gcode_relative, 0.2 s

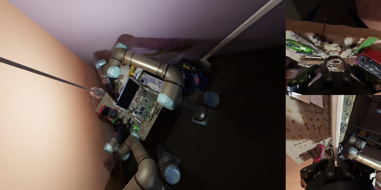R 622 47 180, -58 57 -58, -74 -7 67, 8. L 494 139 38, 4 -76 -65, 100 5 0, 55. Camera 413 -6 1375, 4 -7 -100, -88 -48 0

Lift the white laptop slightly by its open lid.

T1 G91 G1 X0.7 Y-9.4 Z10.1 A3.0 B0.3 C0.0 S0.0
T2 G91 G1 X0.0 Y0.0 Z0.0 A0.0 B0.0 C0.0 S15.6
